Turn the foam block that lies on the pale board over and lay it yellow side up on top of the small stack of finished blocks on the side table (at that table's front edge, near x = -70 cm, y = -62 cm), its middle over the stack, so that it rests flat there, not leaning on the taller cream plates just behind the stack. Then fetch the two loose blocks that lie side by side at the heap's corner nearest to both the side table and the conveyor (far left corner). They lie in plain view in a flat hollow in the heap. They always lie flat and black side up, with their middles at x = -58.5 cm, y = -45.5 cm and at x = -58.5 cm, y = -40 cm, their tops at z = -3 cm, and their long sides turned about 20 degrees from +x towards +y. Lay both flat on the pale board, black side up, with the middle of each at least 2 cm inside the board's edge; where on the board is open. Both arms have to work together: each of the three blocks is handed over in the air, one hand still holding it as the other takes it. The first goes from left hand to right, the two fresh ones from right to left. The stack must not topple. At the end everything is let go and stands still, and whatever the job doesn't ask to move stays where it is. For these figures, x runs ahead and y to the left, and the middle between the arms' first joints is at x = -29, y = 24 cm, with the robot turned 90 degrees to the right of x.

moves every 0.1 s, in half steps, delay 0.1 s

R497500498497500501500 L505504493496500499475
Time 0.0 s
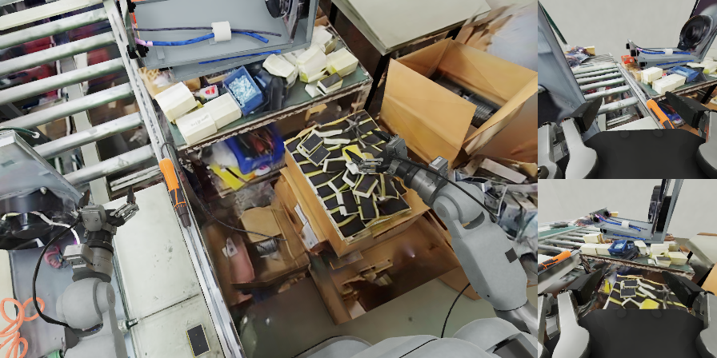C565 R560705380438527574577500564101e649717250 L401705341485527595599501515100e434714186

R493500495495500504500 L509510487492498497475
R482496490490498508500e520480509 L519518469483496496482
R477498487485498511500e525474513 L530526457476496493500e472462466
R472500481482498512500 L536524452473496493500e439412448
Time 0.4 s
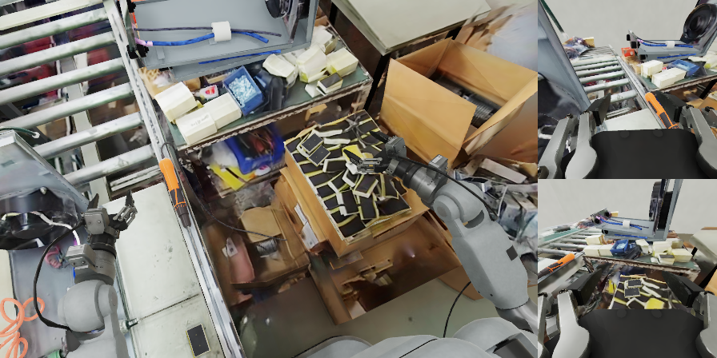C565 R558705379437528572576507564101e650716251 L404708336484536592598499517076e433712183

R467504477478498514500 L537530450469496496500
R462494478479498517500e503494517 L541538448467496494500
R463492479479498517500e517480521 L541534448470496494500e442378475
R466498479478498514500 L538534449469498496500e451382486
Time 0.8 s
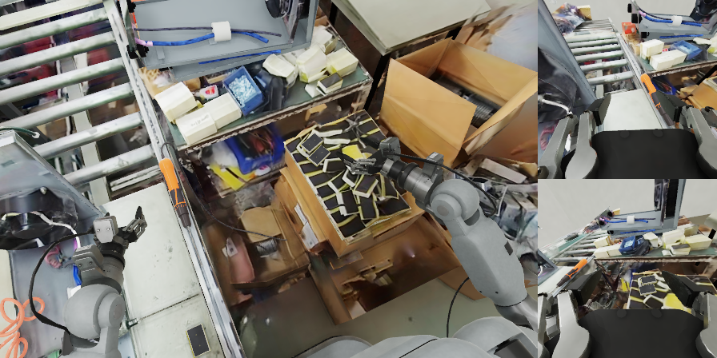C565 R551705375433532567574526562101e650715254 L411714326483555582597496523076e421692175

R464500478478498514500 L536534447467498494500
R464496478480496515500e514482519 L535530449470496494500
R464498478480496515500e514480519 L535528449470496494500
R468500480478498514500 L536528447470496494500e480420515
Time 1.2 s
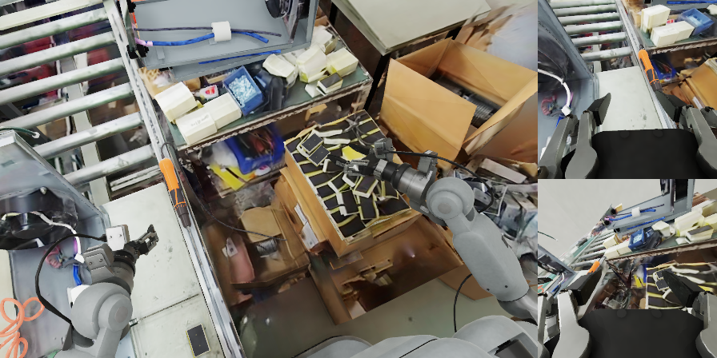C565 R544705371428534560569544558101e652713258 L419721315485573566596495527076e413672174

R466500479477498516500 L531526448472496495500
R463494479479498517500e511482520 L534522448476496496500
R464496478477498516500e523468523 L530518446481498496500
R467502477478498514500 L534514443482498495500
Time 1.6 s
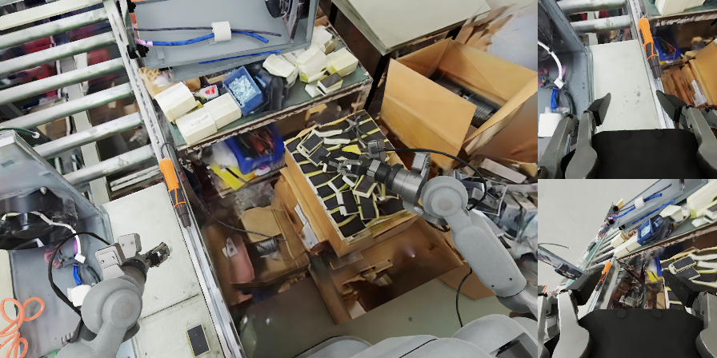C565 R537704366423535554562561549101e652711261 L426727304487585551595496531076e411660177

R466500479477498516500 L534514441482496497500
R466498479477498516500e516474523 L535512442482498497500
R466496482479498517500e526460525 L537516443483498496500
R468504480478498514500 L532514444483498496500
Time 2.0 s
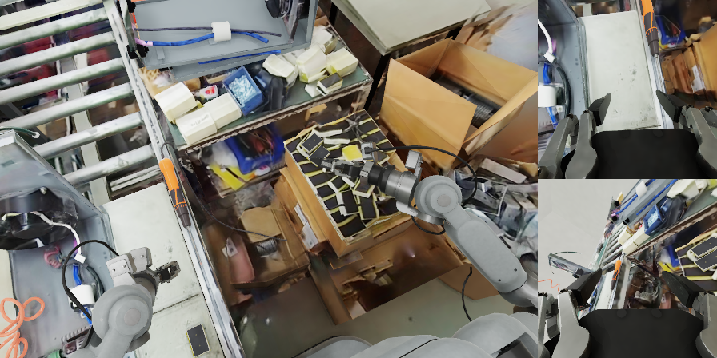C565 R531704362418533547553575539101e654708265 L433730291489592539594497534076e411655175

R466504479477498516500 L535514442485498494500
R466498479477498516500e508480520 L535514442483498496500
R468498480477498516500e513472524 L537516440483498496500
R468502480478498514500 L537514443483498496500
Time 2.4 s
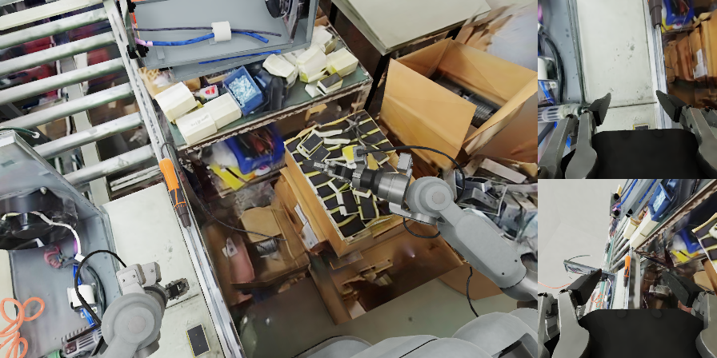C565 R524703357414531540543587526101e655706268 L440733279492596527593498536076e411654174

R465502480477498516500 L535516442483496496500
R465500480477498516500e489508512 L535516442485496494500
R466498482477498516500e492504512 L537516440485498494500
R469500481478498514500 L533516442483498496500
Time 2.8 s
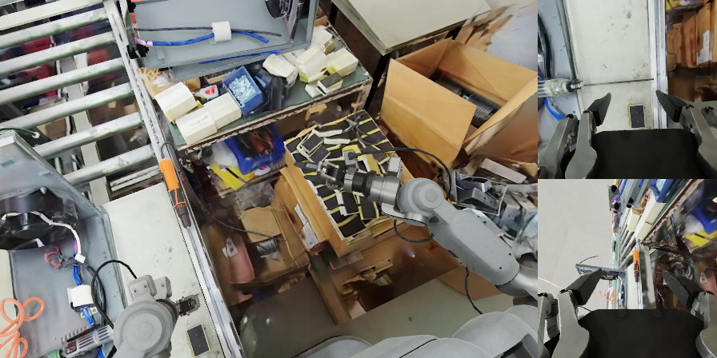C565 R517703353410527534532594511101e653706270 L447736267495599515592499539076e411654173

R473500483481500514500 L531514451485498497500
R479500488486500510500 L523512463490498498500
R484500491490498508500 L521510470491500496500
R489498495493500507500 L517508473492498497500
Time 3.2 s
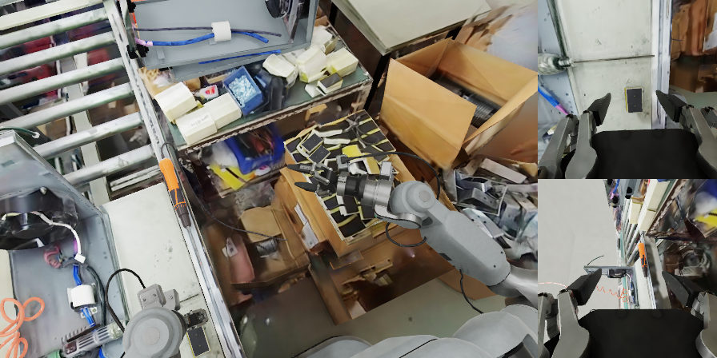C565 R512703350408523530524597499101e651709271 L453738259497600506592500540076e411654173

R491500496494500505500 L514508476494498498500
R492500494495500504500e498500503 L515508479494500498500
R492500494495500504500 L510506482
R493500495 L506504487496500499500
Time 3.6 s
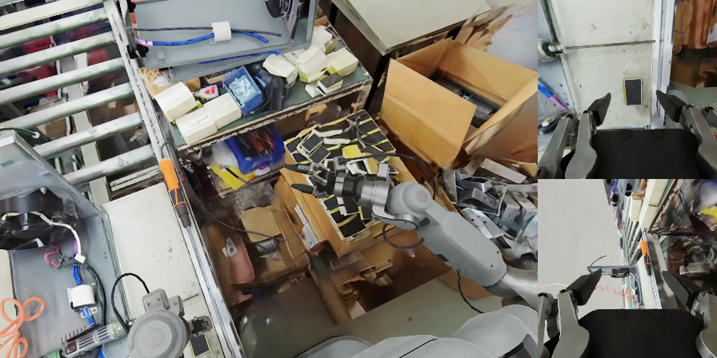C565 R510703349407521529521598495101e650710271 L455739254498600502591501541076e411654173

R495500497496498502500 L507504486
R495498497496498502500 L509504487497498498500
R494500498496500502500 L510506485495498497500e498488503
R494500498 L504504491e499488504
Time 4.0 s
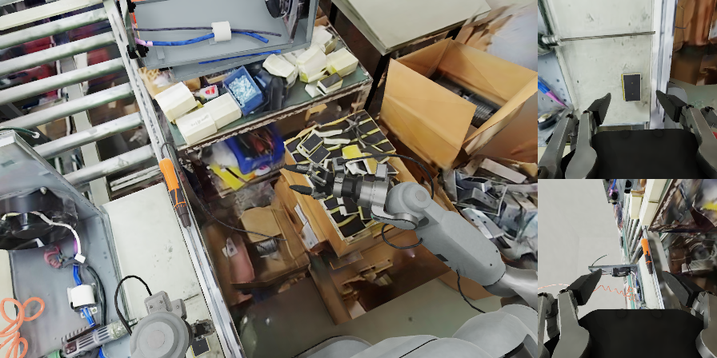C565 R509703348406521528519598493101e649710271 L457740252500600500591501541076e411654173

hold
hold
hold
hold
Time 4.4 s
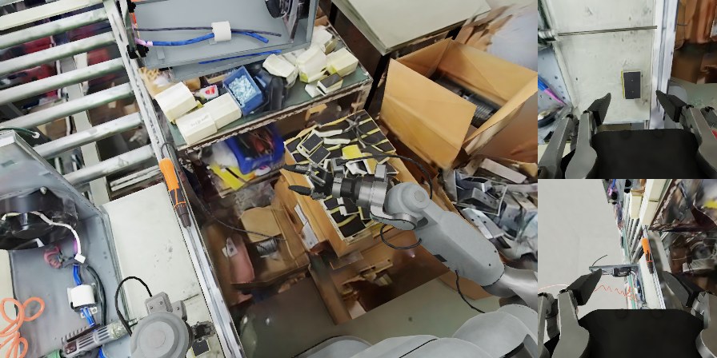C565 R508703348406520528519598492101e649711271 L457740251500600499591501541076e411653173

L502512501500500500486
L502522501500500500486
L502538497499500502489
L502550497
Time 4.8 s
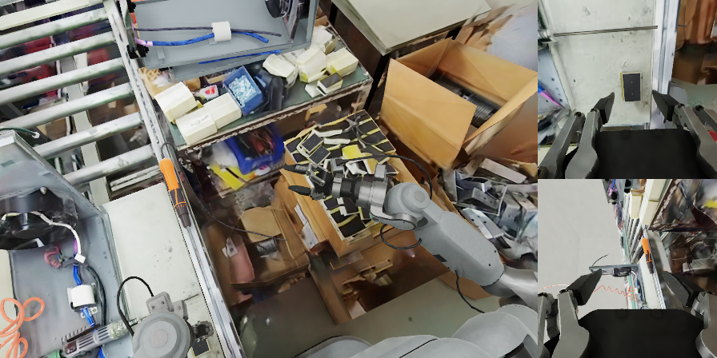C565 R508703348406520528519598492101e649711271 L457743252499600499591501541064e411653174

L506548495
L505540493
L502526494
L502518494
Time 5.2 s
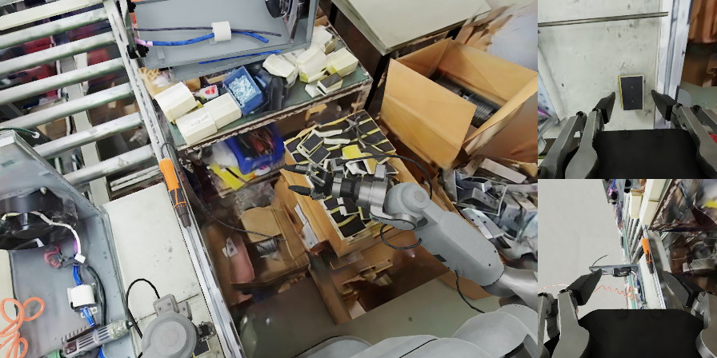C565 R508703348406520528519598492101e649711271 L457751252499600499591501541062e410654177

L501510498498500499465
L501504498498500499465
L498502499500500500475
L499502497500502500492
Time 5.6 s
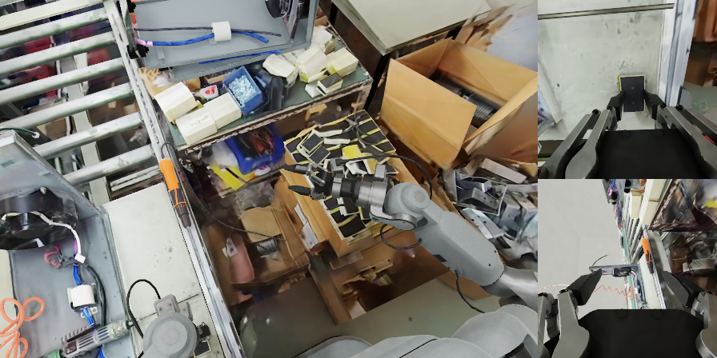C565 R508703348406520528519598492101e649711271 L458752252499600499591501542035e410655177

L499500497500502500492
L499500497500500500492
L501486498
L502472501503502499490
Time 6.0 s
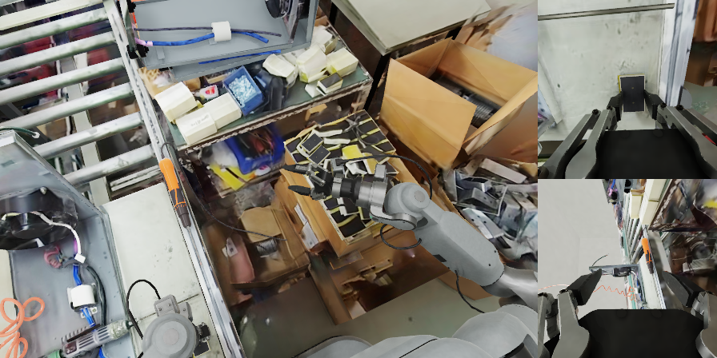C565 R508703348406520528519598492101e649711271 L458752251499600498591501541035e410654176

L503444517511506498490
L505424525516508494490
L508428545523510494490
L512442560528512495490
